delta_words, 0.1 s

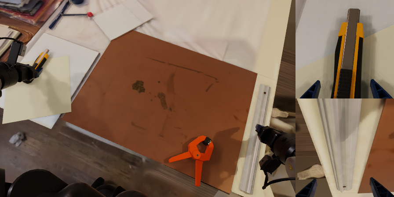R 451 670 174, 21 83 52, -92 -2 39, 63. L -482 714 453, 7 72 69, 97 11 -21, 57. Camera 744, 2 92 40, 100 -2 0

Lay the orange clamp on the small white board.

R right 0 tipaway 0 open 1 L up 9 near 8 tipaway 0 open 1
